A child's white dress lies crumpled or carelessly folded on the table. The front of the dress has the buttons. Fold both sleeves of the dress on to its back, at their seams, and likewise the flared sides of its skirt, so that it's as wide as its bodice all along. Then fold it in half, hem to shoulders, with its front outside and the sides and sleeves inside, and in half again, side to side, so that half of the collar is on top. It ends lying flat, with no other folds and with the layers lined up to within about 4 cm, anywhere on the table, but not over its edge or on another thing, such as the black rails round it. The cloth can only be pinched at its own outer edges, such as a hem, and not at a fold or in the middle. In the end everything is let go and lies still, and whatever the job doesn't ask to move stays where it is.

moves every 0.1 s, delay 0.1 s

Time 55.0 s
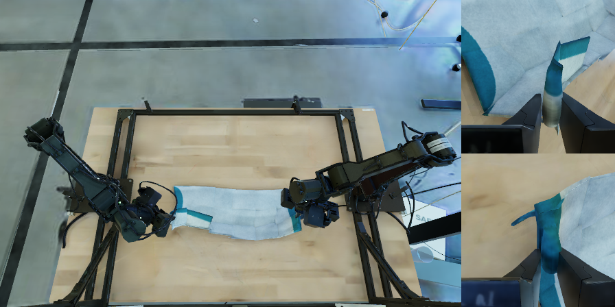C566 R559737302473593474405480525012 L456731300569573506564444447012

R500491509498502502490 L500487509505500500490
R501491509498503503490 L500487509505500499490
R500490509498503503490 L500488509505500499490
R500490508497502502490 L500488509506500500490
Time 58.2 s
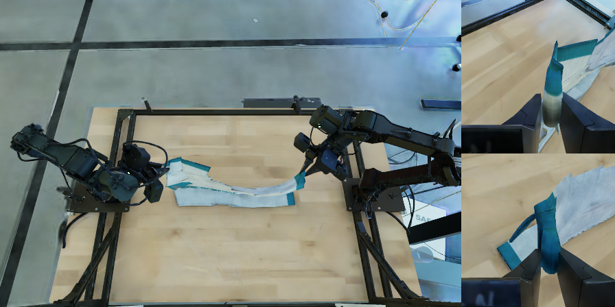C566 R559709330448578465420469551012 L455696330570559540561478424011

R500491511499502501490 L500488510504500500490
R500493509499502501490 L500490510504500500490
R500492509499502502490 L500490509504501499490
R500492510499501502490 L500490511504500499490
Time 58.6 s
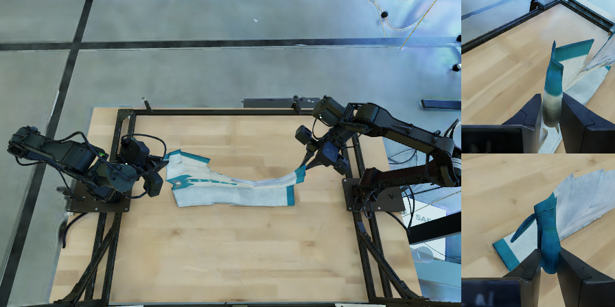C566 R559706334446576466422469554012 L455692334570557543561483423011

R500491511499502502490 L500489511504500499490
R500492511498502501490 L500488511504500500490
R500491510 L500488511504501500490
R500492510499502501490 L500488511504501499490
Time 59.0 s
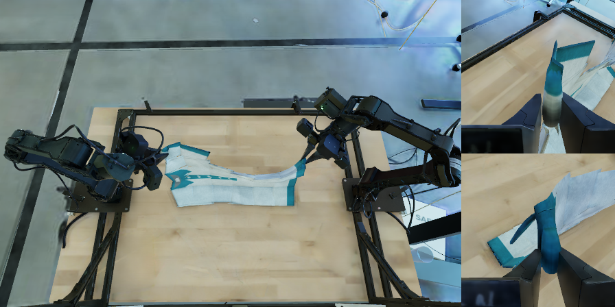C566 R559703338443575465424468556012 L455688338570554546561487422011

R500492510499502502490 L500489511504500499490
R500492510 L500490510504500499490
R500492510499502501490 L500490510504500500490
R500492511499502502490 L500490511504500500490
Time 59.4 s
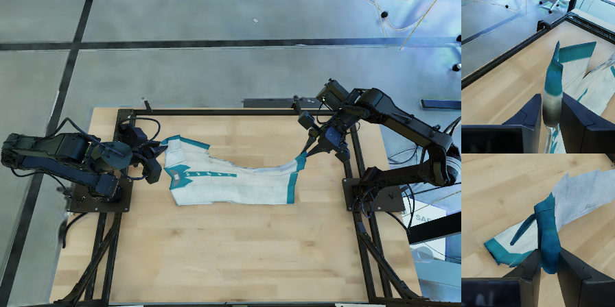C566 R559699342441573466426468559012 L455684342571551548561491421011

R501493512499503502490 L500490512504500500490
R501492512499503502490 L500490512503501500490
R500492511 L500490511503501499490
R500492512500502501490 L500490511504500499490
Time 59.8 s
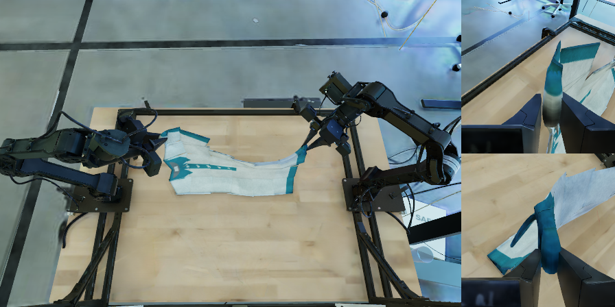C566 R559696347438571467429467562012 L455681347571550550560495420011

R500493512500502502490 L500490512504500500490
R500493510499502502490 L500490511503500500490
R500493511499503501490 L500491511503500500490
R500494511499503501490 L501492511503501500490
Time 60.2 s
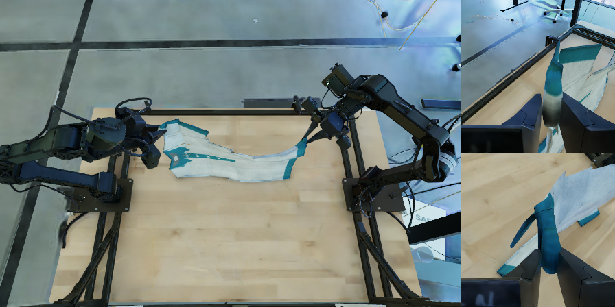C566 R559694351436570468431466564012 L455677352571547552560498420011

R500494512499503502490 L500492513503500499490
R500494512499502502490 L501492512503501500490
R500493512500502502490 L501492512503500500490
R500493512500502502490 L500491513503500499490
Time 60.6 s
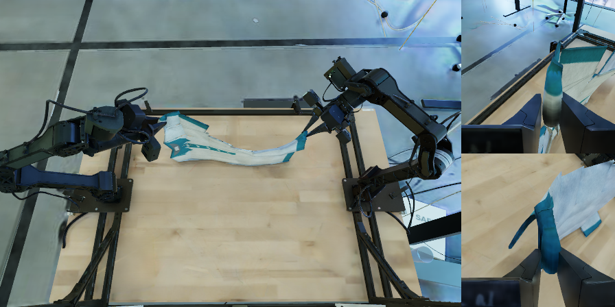C566 R559691356433568470435465567012 L455674357571545554560501420011

R501493512500503501490 L500491512503501499490
R500493511499503501490 L500492511
R500494511500502502490 L501492511502500500490
R500495512499502502490 L500492513503500500490
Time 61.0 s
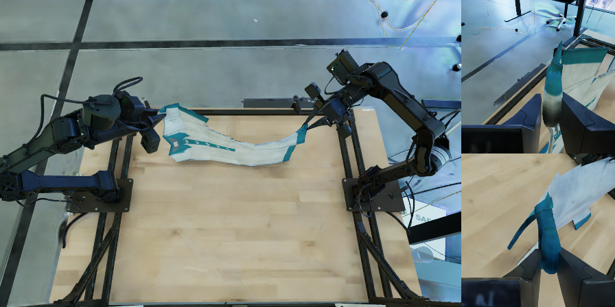C566 R559689361431566472438465570012 L455671361572543555560503420011

R501494513499503501490 L500492513503500500490
R500493513500503501490 L501492512503501500490
R500494513500503502490 L501493512
R500494512500502502490 L500492514503500500490
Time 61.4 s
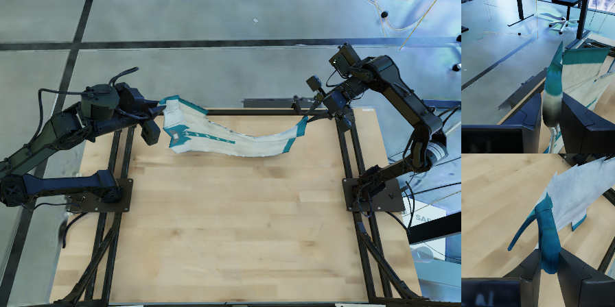C566 R559686366428565474441464572012 L455669367571541557560506420011

R501494513499503502490 L501492513503500499490
R500495512 L501492512503500499490
R500495512500502501490 L501493511
R500494512500502501490 L500493512502501500490
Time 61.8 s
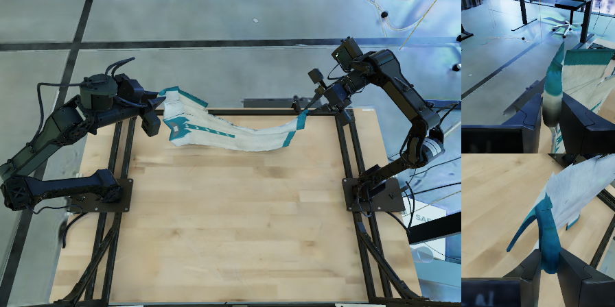C566 R560684371426563476445463575012 L455666372571539558560508421011

R500494513500503502490 L500492513503501500490
R500495513499503502490 L500492514503500500490
R500494513499503502490 L501492513503500500490
R500494513 L501493513
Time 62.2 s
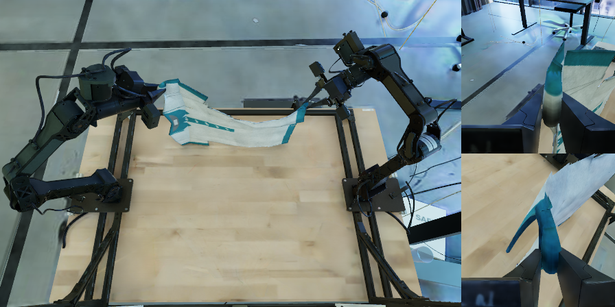C566 R560682376424561478448462577012 L455663377572537559560510420011

R501494513500502501490 L500493513502500500490
R501495512500502501490 L500493512502500500490
R500497507 L500496507
R500498507500502501490 L501496506
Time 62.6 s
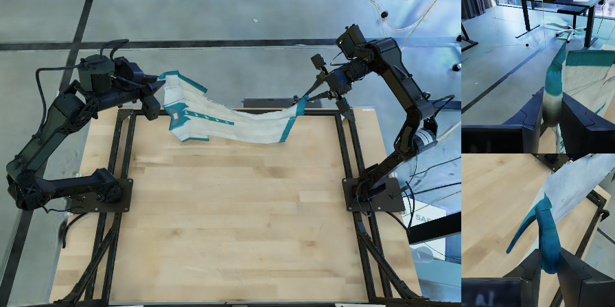C566 R560680381422560480451462578012 L455661382572536560560512421011

R500497508 L501495507502501500490
R500496510500502501490 L500495508
R500496508500502501490 L500495507
R500497507499502502490 L500495507502500500490
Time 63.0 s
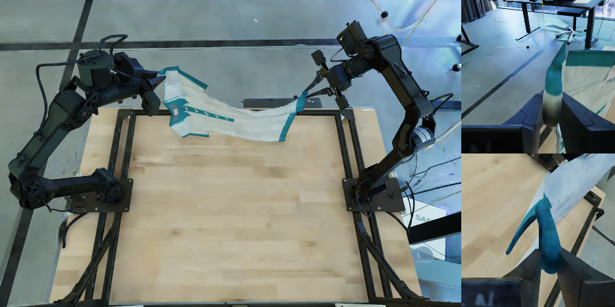C566 R560679383421559482453461579012 L455660385572535560559513421011

R500497507 L500495506
R500498506500502501490 L500497505
R500498506 L500497505
R501498505500502500490 L500497505
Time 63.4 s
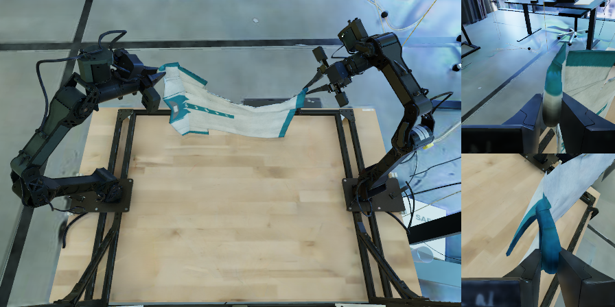C566 R560678386420558484456461581012 L455659388572535560559514421011

R501498505 L500497504501500499490
R500499504 L500498503
R500498504500501501490 L500498503
R500498504 L500497503501500500490
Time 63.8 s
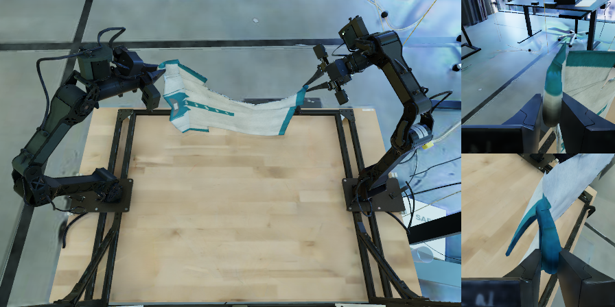C566 R560677388420557485457461581012 L455658389572534560560514421011

R500499504 L500497503
R500498503500501501490 L500497503
R500498503 L500497503501501500490
R500499504 L501497503
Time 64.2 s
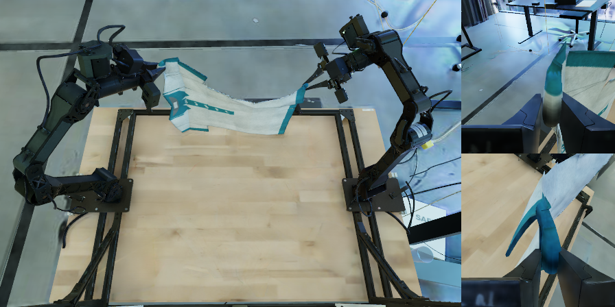C566 R560677389419557486458461582012 L455657391572533561560514421011

R500498504500501501490 L501498503
R500498503 L500497503
R500498503 L500498503501500500490
R500499502 L500498502
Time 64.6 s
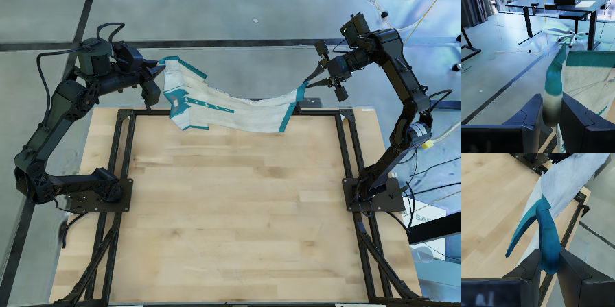C566 R560676391418556487460460583012 L455657392573533560559515421012

hold
hold
hold
hold
hold
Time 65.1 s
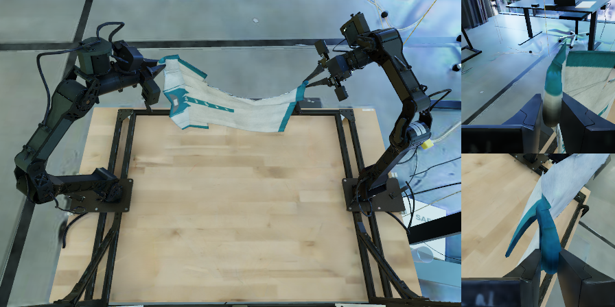C566 R560676391418556487460461583012 L455656392573533561559515421012

hold
hold
hold
hold
hold
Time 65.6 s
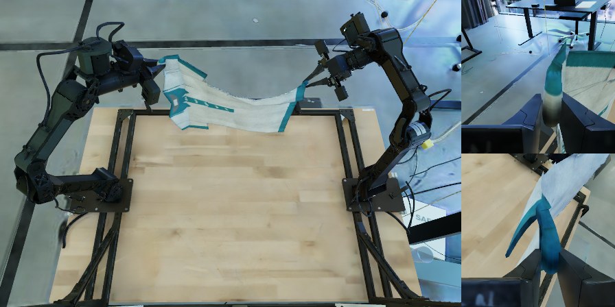C566 R560676391418556487460461583012 L455656392573533561559515421012

hold
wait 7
R500502495 L500502494
R500504490 L500503489498500500490
R499504487500499499490 L500505486496500500490
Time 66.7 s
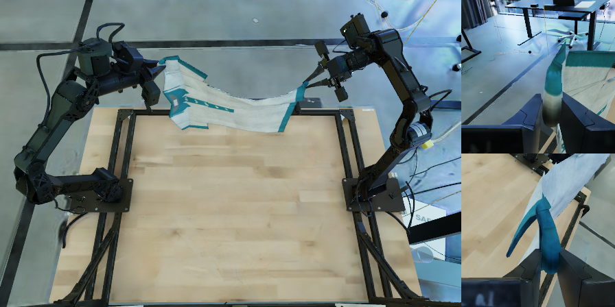C566 R560677390418556487460461583012 L456657391573533560559516420012

R499503487 L499505486496500500490
R500503487500499499490 L499505485496500500490
R500504486500498499490 L499506486496500500490
R500504486 L499506486497500500490
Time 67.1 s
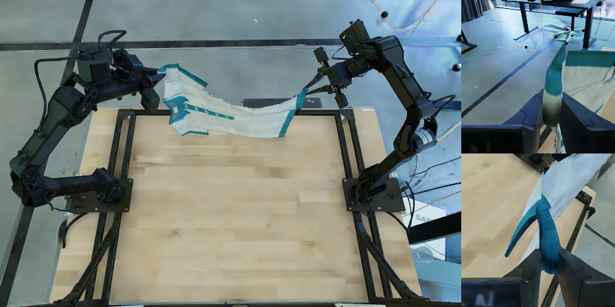C566 R560678384419557485458461582012 L456659385573536558558512420012

R500503488500499499490 L499505488497500500490
R500503488500498499490 L499505488497500500490
R500503486500497498490 L499505487496500500490
R500504485501497498490 L500505485496500500490
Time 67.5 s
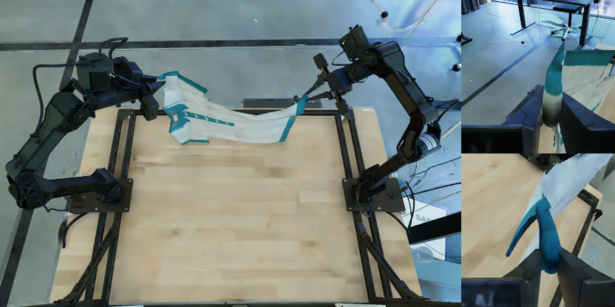C566 R560679379420558483455462581012 L455660380573538557558508419012

R500503485501497498490 L499504485496500500490
R500503485501497499490 L499504485496500500490
R500504486500497498490 L498504486496500500490
R500503485500497498490 L499505485496500500490
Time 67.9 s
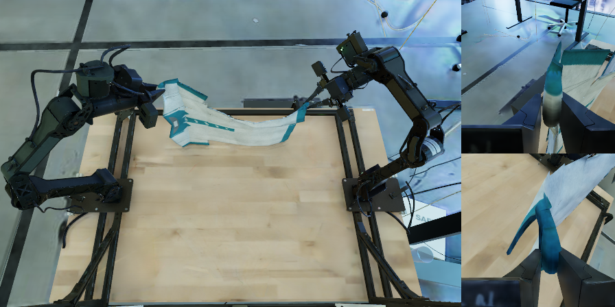C566 R559681373422560480451462579012 L455662374573541554558504419012

R500503488 L499504488497500500490
R500503487501498499490 L500503488497500500490
R500504486502497498490 L500504487496500501490
R499504485502497498490 L499504485496500500490
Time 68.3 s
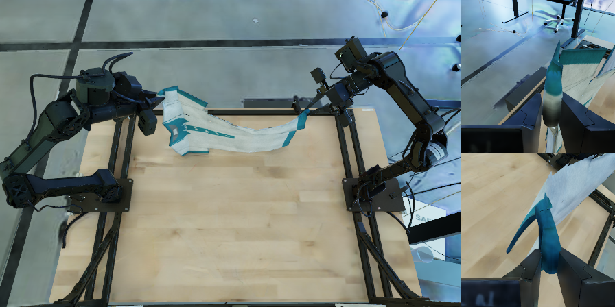C566 R559682368424561478447463576012 L455664368573544552558501418012

R500503486502497498490 L498504486496499500490
R500503485501497498490 L499504486496500500490
R500503485501497498490 L499504486496500500490
R500503485501497498490 L499504486496500500490
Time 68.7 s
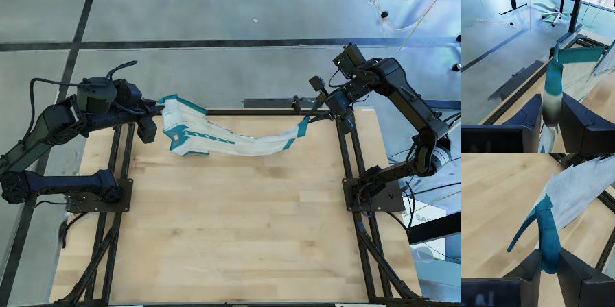C566 R559683362427564476443462573012 L455665363572547550558497419012

R500503487502498499490 L499503488496499500490
R500504487502498499490 L499504488496499500490
R500504486502497498490 L499505487496500500490
R500505486501497498490 L499506486495500500490
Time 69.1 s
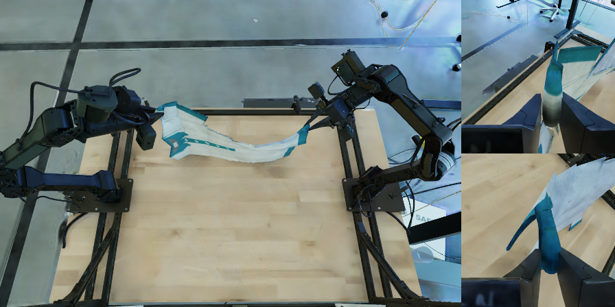C566 R559685356429566475439462570012 L455666357572550548559493419012

R500505486501497498490 L499506486495500500490
R499505485502497498490 L499506487495500500490
R500504486502498498490 L499506487495500500490
R500504486502498498490 L500507487495500500490
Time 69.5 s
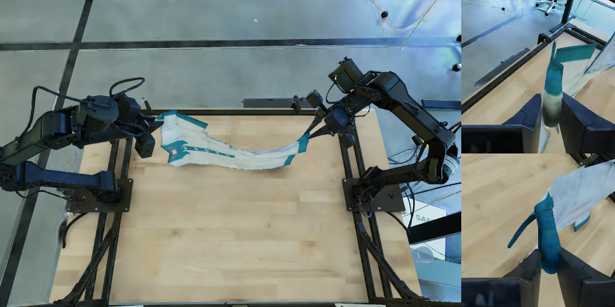C566 R559687350432569473435462566012 L455669352572553545558488420012

R500504488502498499490 L500505488496500500490
R500505489502498499490 L499507489496500501490
R500506488502498498490 L499508488495499500490
R500507487502497498490 L499508487494499500490
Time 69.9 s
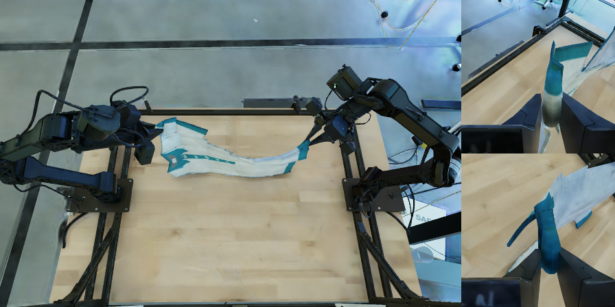C566 R559688346435571473432462563012 L455671347572555542558484421012

R500507487503498498490 L499508487494500500490
R500506487503498498490 L499508488495500500490
R500507487502498498490 L499509488495500500490
R500507487502498498490 L499509488494500500490
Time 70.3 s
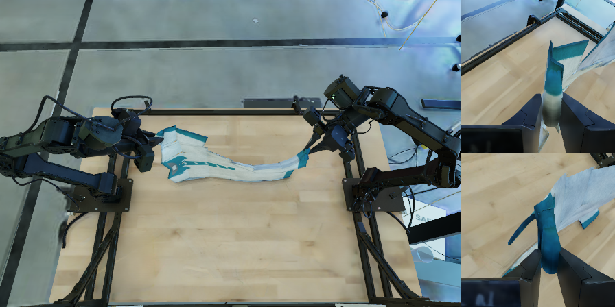C566 R559691340438574473429462559012 L455674341572558538559478422012

R500504492 L499505492496500500490
R500504492502499499490 L500505492497500500490
R500506491502498499490 L500508491496499500490
R500508488502497498490 L499510489495500501490
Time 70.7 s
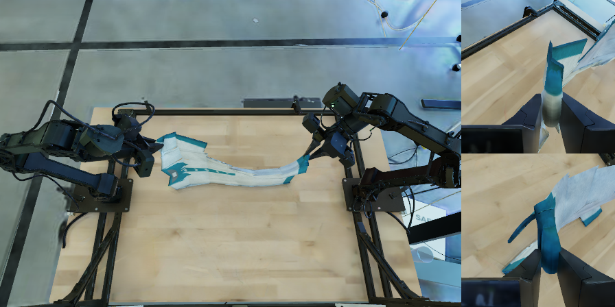C566 R559693336440575473427462556012 L455677338572560535559474423012

R500508488502498498490 L499510488494500501490
R500508488503499498490 L499510488495500500490
R500508488503499499490 L499510488495500500490
R500507488503498499490 L500510489495499500490
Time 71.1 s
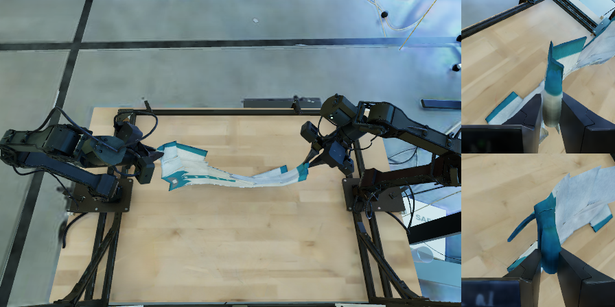C566 R559697331443578474424461553012 L454680333572563530559468426012

R500507490502498498490 L500508491496500500490
R500507491 L499509491496500500490
R500508491502499499490 L499511490496500500490
R500509490503499499490 L499512489496500500490
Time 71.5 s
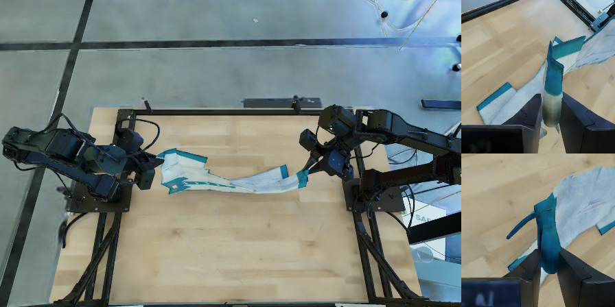C566 R559700327445580475422462550012 L454684329572564527559464428011

R500509490503499499490 L500511490496500500490
R500509490502499499490 L500511490496500501490
R500509490502498498490 L500511490496500500490
R500509490503498498490 L499512490496499500490
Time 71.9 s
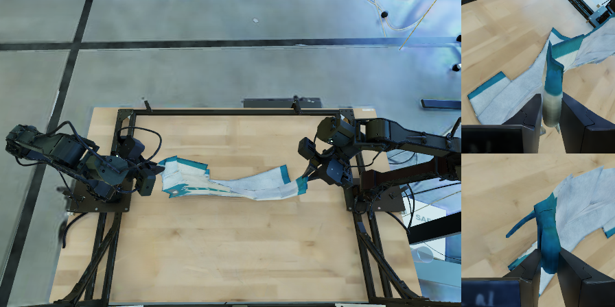C566 R559703323447581477420461547012 L454688325572565524559461430011

R500508492503499499490 L499511491496499500490
R500509492502499499490 L500510492496500500490
R500509492502499499490 L500511492496500500490
R500510491502499499490 L499512490497500500490
